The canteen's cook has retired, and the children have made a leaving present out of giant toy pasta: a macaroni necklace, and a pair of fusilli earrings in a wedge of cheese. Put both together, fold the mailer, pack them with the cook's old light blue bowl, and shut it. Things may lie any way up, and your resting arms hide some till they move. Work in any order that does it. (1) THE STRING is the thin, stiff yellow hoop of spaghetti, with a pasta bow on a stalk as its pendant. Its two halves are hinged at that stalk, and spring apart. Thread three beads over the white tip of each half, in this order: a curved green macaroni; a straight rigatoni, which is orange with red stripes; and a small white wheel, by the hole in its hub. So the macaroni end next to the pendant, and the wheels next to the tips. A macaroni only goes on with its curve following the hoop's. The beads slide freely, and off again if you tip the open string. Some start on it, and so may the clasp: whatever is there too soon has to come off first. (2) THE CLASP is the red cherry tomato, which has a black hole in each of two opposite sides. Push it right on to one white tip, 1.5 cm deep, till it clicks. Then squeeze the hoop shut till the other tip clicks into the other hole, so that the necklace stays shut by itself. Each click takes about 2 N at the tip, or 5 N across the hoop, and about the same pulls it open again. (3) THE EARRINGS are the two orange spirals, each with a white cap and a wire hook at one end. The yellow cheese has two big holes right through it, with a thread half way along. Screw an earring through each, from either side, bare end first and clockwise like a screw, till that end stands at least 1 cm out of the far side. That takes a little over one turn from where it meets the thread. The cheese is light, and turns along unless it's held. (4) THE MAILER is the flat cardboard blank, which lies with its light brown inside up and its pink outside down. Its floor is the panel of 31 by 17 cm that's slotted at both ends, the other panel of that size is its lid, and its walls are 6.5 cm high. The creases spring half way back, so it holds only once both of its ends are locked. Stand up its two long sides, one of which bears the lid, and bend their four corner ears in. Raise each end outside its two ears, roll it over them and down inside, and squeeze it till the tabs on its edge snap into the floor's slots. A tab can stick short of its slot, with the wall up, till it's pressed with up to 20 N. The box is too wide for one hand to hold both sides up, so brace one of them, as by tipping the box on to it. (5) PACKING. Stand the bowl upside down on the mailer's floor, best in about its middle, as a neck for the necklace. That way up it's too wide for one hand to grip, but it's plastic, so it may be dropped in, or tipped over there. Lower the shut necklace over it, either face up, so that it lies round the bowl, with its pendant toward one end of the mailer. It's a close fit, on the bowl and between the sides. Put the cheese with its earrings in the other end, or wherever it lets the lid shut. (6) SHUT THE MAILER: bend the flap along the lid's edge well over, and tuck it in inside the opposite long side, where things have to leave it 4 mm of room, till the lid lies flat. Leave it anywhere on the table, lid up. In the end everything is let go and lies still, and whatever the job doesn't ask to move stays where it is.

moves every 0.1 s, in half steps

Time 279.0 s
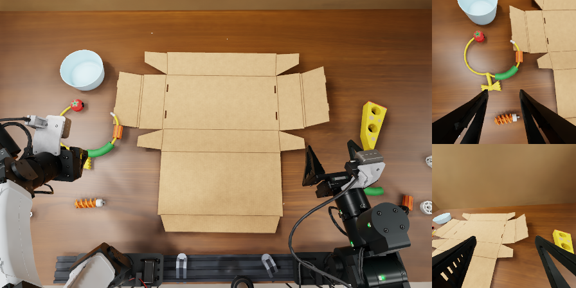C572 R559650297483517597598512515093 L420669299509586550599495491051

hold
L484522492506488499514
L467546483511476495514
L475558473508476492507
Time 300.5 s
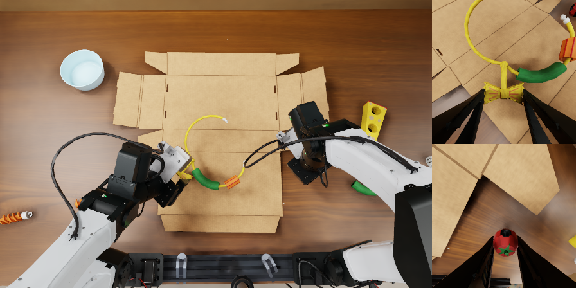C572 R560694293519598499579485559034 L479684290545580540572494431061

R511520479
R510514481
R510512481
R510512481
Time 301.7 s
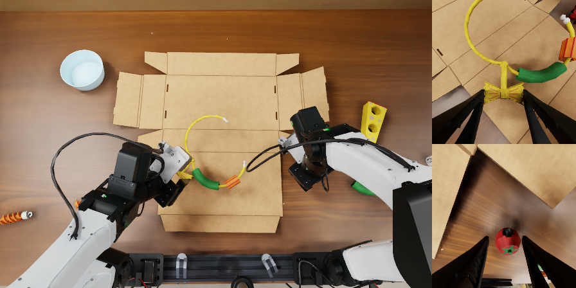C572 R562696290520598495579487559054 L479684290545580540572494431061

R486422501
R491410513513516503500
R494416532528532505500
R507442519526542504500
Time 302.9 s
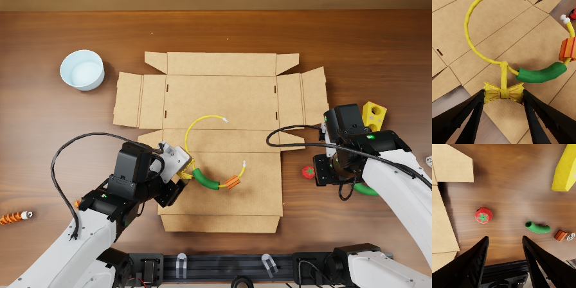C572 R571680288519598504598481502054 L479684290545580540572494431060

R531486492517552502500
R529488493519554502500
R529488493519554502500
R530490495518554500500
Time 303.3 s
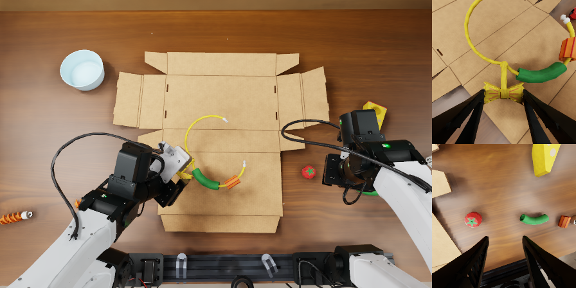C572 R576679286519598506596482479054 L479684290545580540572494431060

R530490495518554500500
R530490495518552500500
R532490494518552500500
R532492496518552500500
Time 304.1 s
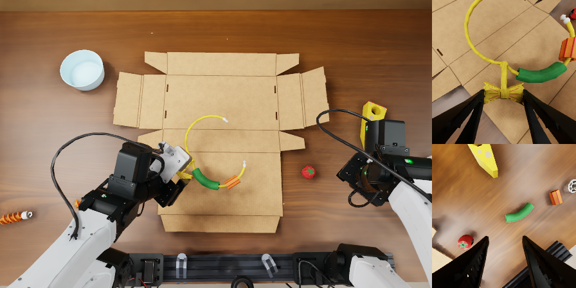C572 R586678283524596511570491429054 L479684290545580540572494431060

R531494492518552500500
R533494494518552500500
R533494492518554500500
R533496494518554500500
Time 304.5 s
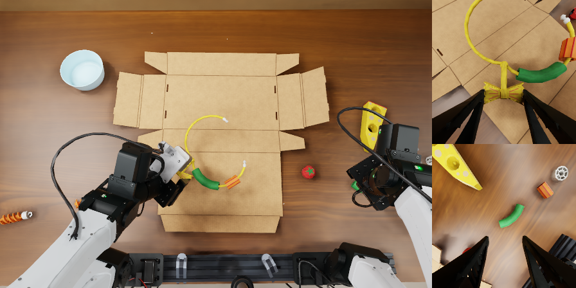C572 R591678282527596512552497414054 L479684290545580540572494431060

R531498492518552500500
R529498493516550500500
R527498493516544500500
R524498496514538499500
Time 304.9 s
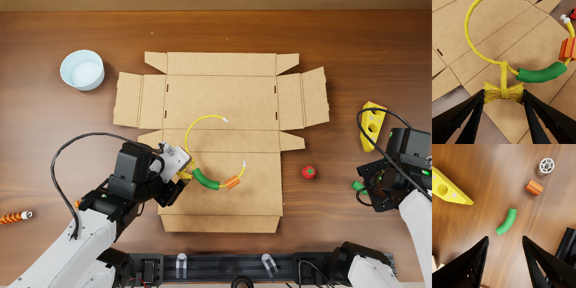C572 R596679281529595513527505404054 L479684290545580540572494431060

R521500495512534499500
R519500495512532497500
R519500495510532498500
R517498496510528498500
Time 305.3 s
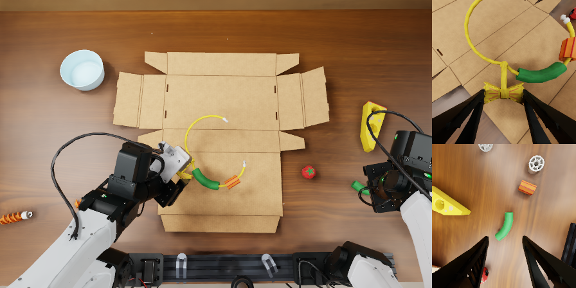C572 R599679280531594513512509401054 L479684290545580540572494431060

R514496499508520498500
R508498498504514499500
R506496499503508497500
R504496501501506498500
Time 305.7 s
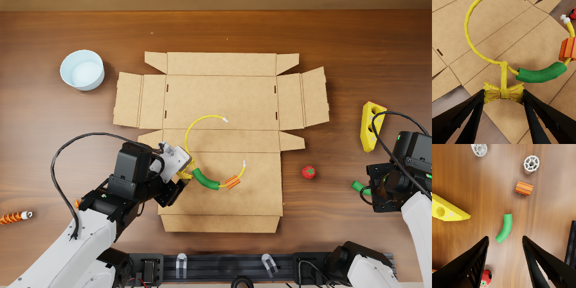C572 R600680279532594512507511401054 L479684290545580540572494431060

R504496501
R504496501
R504496501
R502496501
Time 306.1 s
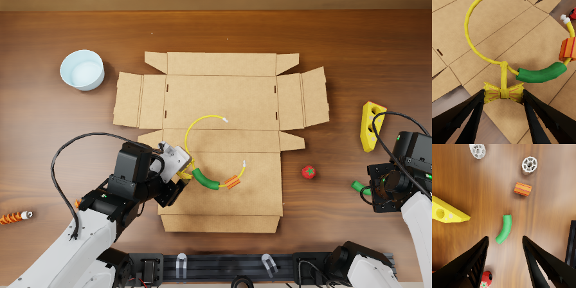C572 R600679279532594512505511401054 L479684290545580540572494431060

R500496502
R501496504
R500496502
R499498504
R499496504
R500498502
R500498502
R500498502
R501498504
R500498502
hold
R500498502
R500498502
hold
R501498504
R500498502
R499498502
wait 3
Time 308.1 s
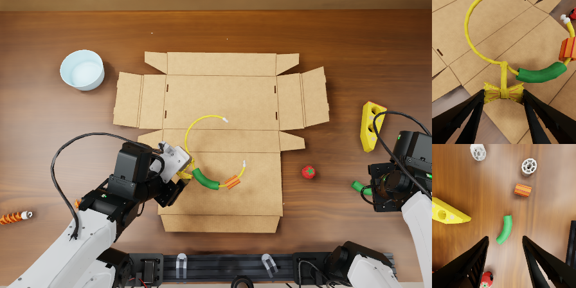C572 R600679279533594512504511401054 L479684290545580540572494431060

hold
R508528500495502503500
R513550501491504504500
R514564497485506508500
R504552484487504507500
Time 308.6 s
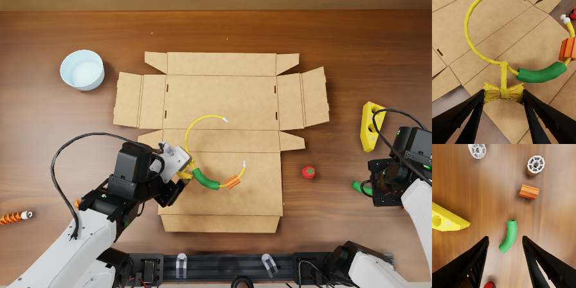C572 R603683282533594510503510401054 L479684290545580540572494431060

R499548480487502507500
R497548480489502507500
R496552476485502508500
R493550473485502508500
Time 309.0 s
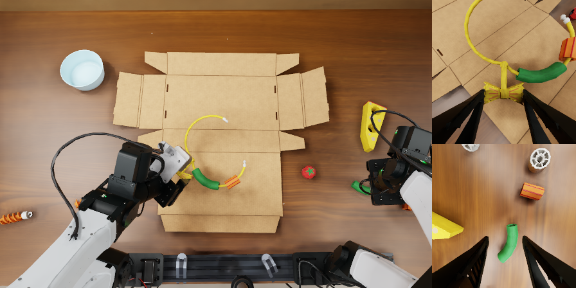C572 R604689283532595506502506400054 L479684290545580540572494431060

R494542475487500507500
R494540475489500507500
R494538475489500507500
R492538475489500507500
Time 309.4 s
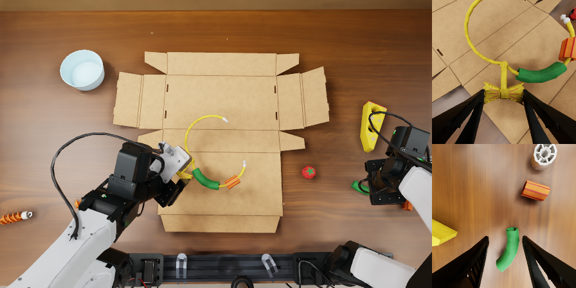C572 R605692283531595504502503400054 L479684290545580540572494431060

R492536475490502509500
R489530474491502506500
R490524476493502506500
R488520478495500505500
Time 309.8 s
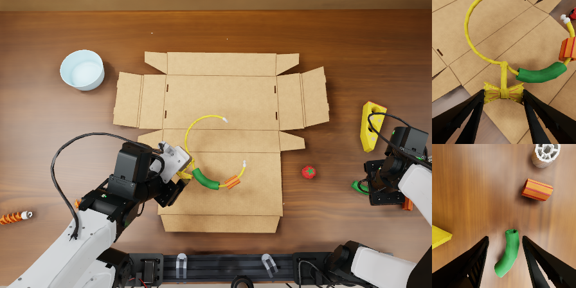C572 R605694283530595502502502400054 L479684290545580540572494431060

R488520478495500505500
R488520476493500506500
R488520476493502506500
R491516482495502505500
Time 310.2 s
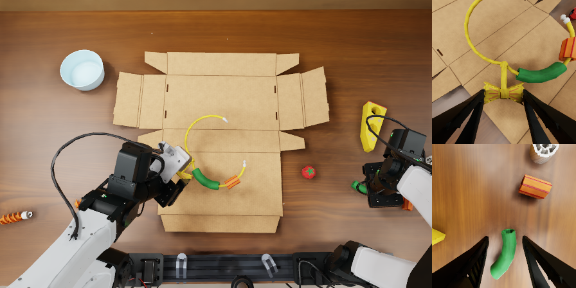C572 R605695281530596501502500400054 L479684290545580540572494431060

R493510489
R497506495
hold
hold
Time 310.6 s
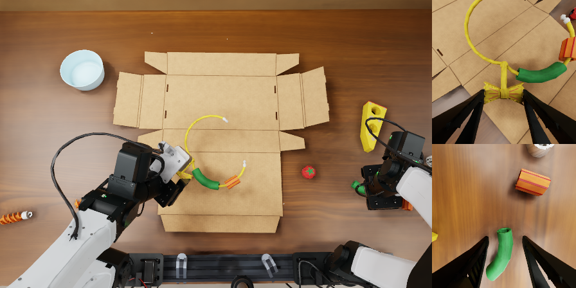C572 R604696280528596499502499400054 L479684290545580540572494431060

hold
hold
R500500500500500500460 L505492505500514500490
R500500500500500500460 L511484510500526500490
R498470500500500500482 L515480513501536498490
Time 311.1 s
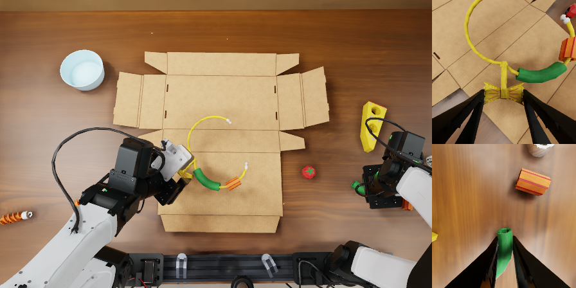C572 R604696280528596500502499400022 L480684290546581537570493428060

R496440499500498500493 L518482514503540497490
R503436512505498497493 L516488506503532497490
R493426537515492492493 L516490504503532497490
R466426531509484494490 L514492505501534498490
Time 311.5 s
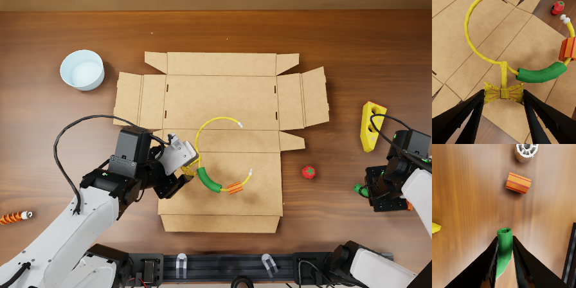C572 R601690276526597495504494400022 L483682292552581528556493417060

R464432528509482494490 L512492507501530498490
R457438535511480493490 L513492509503532495490
R444444532508476492490 L514494507503532495490
R446450530508478492504 L512496507503530495490
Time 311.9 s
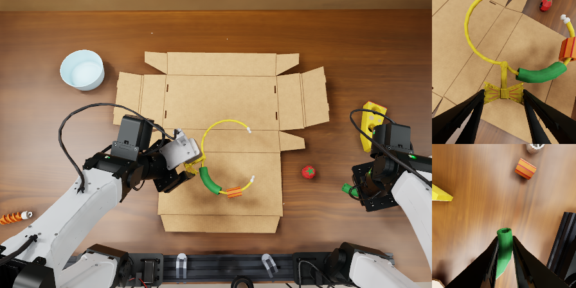C572 R591683278526597498518493402022 L485681293556581520543493410060

R444450530510480491500 L514496507503532495490
R439450527508478492490 L512496507503532495490
R445454528510480491490 L512498507503530495490
R441454529512480491490 L512498507503530495490
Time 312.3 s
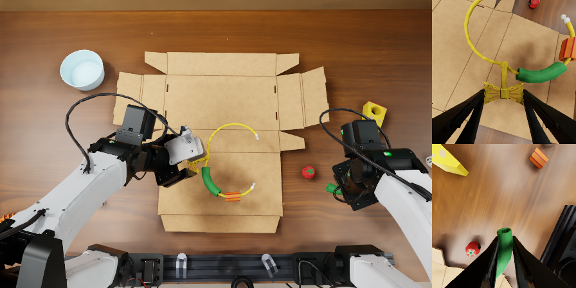C572 R580679279527596500533491406022 L487681295558581512529493405060

R434456526510478491490 L512500507501532496490
R442460525511482493504 L510500506501530496490
R438464525509482494500 L512502507503532495490
R429466522507478494490 L514504507502532493490
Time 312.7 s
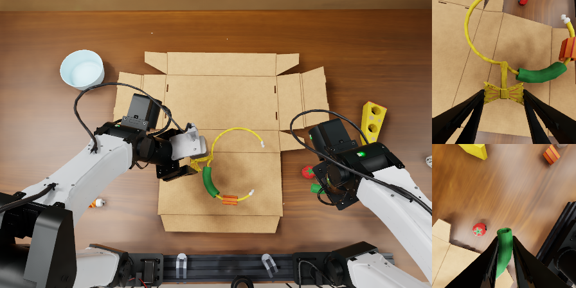C572 R569676280528596504546490412022 L488682296558581503515492401060

R438470524507480496490 L512506507502528493490
R435470522507480496490 L512510505501530494490
R427472520505476495490 L514512505501532494490
R433474521507478496504 L512512505501528494490
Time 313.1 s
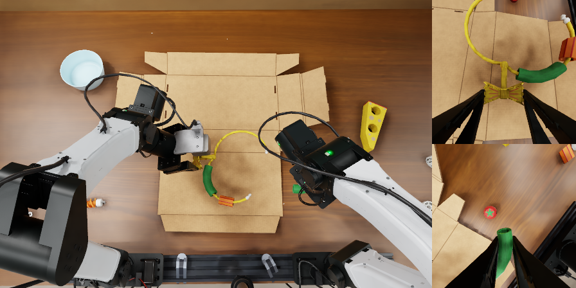C572 R558674282529596507558488420022 L489684299558581495501493400060

R433476521507478496500 L508506500502520493490
R426478518505474497490 L507500494501512494490
R433478519505478497490 L506498492499508494490
R430482517505476497490 L504498493497506495490
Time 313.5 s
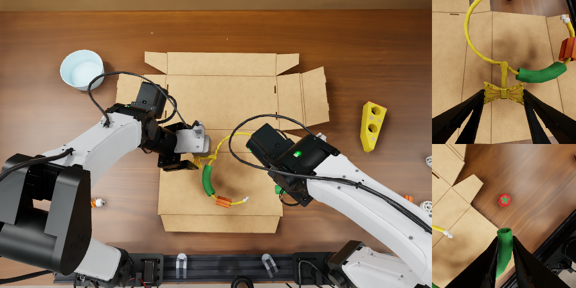C572 R547673283529595510569487428022 L490684299558581493496494400060

R422484517505472497504 L504500493497504495490
R430486515506476499500 L505500495497502495490
R432492517506476499490 L503500495
R435496520506476499490
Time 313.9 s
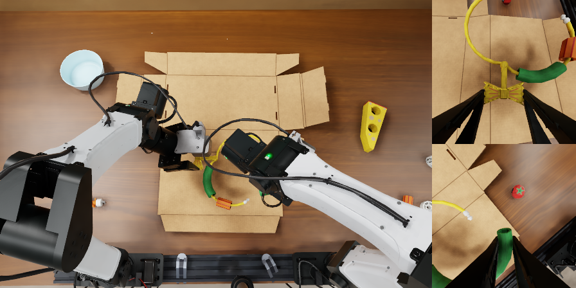C572 R538674283529595511576485437022 L490684298560579491494494400060

R435500520506476499490
R449496519506478499490
R470498522506484501490
R485502524506488501504
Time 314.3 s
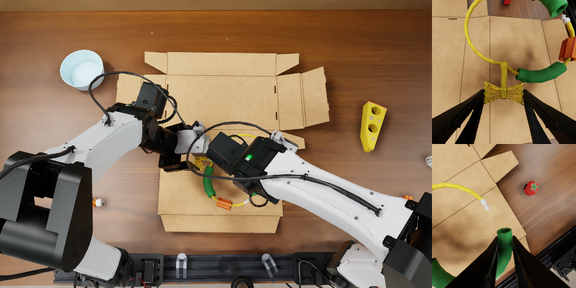C572 R531677285528595513581484444022 L491684298561579491494493400060

R494504524506490501500
R500506518505492497490
R510508516503494495490
R514510513502496493490
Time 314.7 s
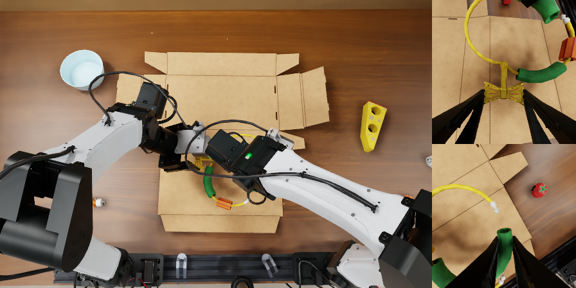C572 R529678287526595515583486446022 L491684298561579491494493400060

R515512513502496493490
R514510513503496495504
R513506509502496493500
R510500508502496493490
